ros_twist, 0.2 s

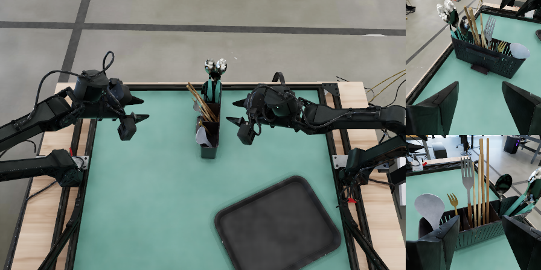R 163 -70 195, 38 81 -45, 92 -40 5, 50. L 156 206 221, 30 -75 -58, -93 -38 1, 50. Camera -298 21 1016, 42 0 -91, 0 -100 -1

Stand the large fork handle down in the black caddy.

right_twist: {linear: {x: -0.057, y: -0.201, z: 0.050}, angular: {x: -0.15, y: 0.23, z: 0.12}}
right_gripper: {position: 0.050}
left_twist: {linear: {x: 0.000, y: 0.000, z: 0.000}, angular: {x: 0.00, y: 0.00, z: 0.00}}
left_gripper: {position: 0.050}
